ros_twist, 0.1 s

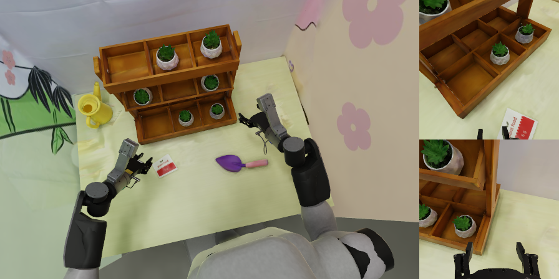R 467 -215 151, 81 13 -58, 16 -99 0, 70. L 432 213 98, 48 -46 -75, -72 -69 -5, 32. Camera 182 39 993, 26 -9 -96, -31 -95 0

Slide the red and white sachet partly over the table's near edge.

right_twist: {linear: {x: 0.000, y: 0.000, z: 0.000}, angular: {x: 0.00, y: 0.00, z: 0.00}}
right_gripper: {position: 0.070}
left_twist: {linear: {x: -0.020, y: -0.002, z: -0.043}, angular: {x: 0.17, y: 0.12, z: -0.48}}
left_gripper: {position: 0.030}
